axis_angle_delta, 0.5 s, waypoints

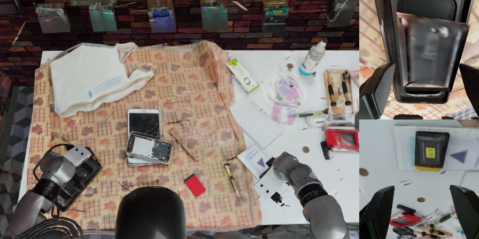R 224 -330 100, 14 -22 -96, 80 60 -2, 57. L 245 278 28, -2 -2 -100, -63 -77 3, 71. Camera -5 -28 1027, 40 -2 -92, -4 -100 0

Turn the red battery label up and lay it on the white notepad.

right position: 0.0 0.0 0.0; rotation: -0.59 0.81 0.04 0.1
left position: 0.2 0.2 1.1; rotation: 0.32 -0.90 -0.30 0.5; gripper: 7.2
